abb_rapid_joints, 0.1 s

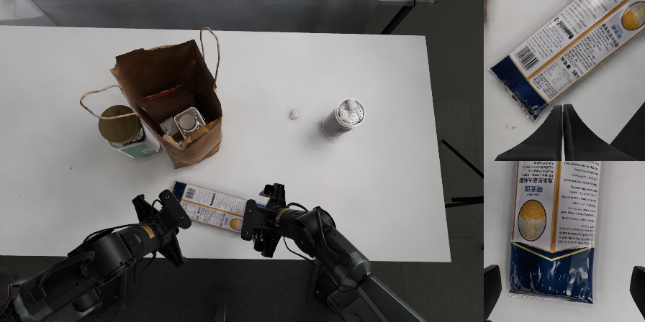R joints 53 81 -36 20 39 -57, 170 -103 77, 6 30 -95, 98 -19 0, 99. L joints -56 71 -47 3 54 -2, 157 94 136, 17 -23 -96, -80 -60 0, 0. Camera 194 -42 747, 17 -2 -99, 1 -100 2
T_ROB_R: MoveAbsJ [52.8,80.9,-36.4,20.1,38.8,-57.1], vmax, fine, tool0;
T_ROB_R: g_MoveTo 99.1;
T_ROB_L: MoveAbsJ [-56.1,70.8,-47.4,2.6,53.7,-2.4], vmax, fine, tool0;
T_ROB_L: g_MoveTo 0.0;

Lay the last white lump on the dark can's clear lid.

T_ROB_R: MoveAbsJ [53.1,80.4,-37.3,19.1,40.1,-55.9], vmax, fine, tool0;
T_ROB_R: g_MoveTo 99.8;
T_ROB_L: MoveAbsJ [-56.2,70.2,-47.2,2.7,53.4,-2.9], vmax, fine, tool0;
